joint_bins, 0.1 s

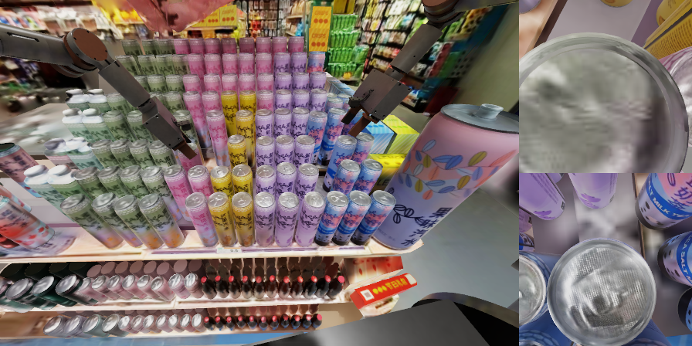R joints -98 -66 104 -97 -5 -66 128, 598 -371 369, 10 39 -92, 96 -26 0, 72. L joints -57 75 70 -81 2 -56 -127, 644 129 323, 12 -38 -92, -95 -30 0, 72. Torso joints 567. Base. Head -10 42. Camera 149 -14 617, 75 -12 -65, -17 -99 -1

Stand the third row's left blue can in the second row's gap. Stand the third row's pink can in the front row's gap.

127 128 127 124 128 134 127 254 128 128 128 128 128 128 128 254 128 128 128 128 128 128
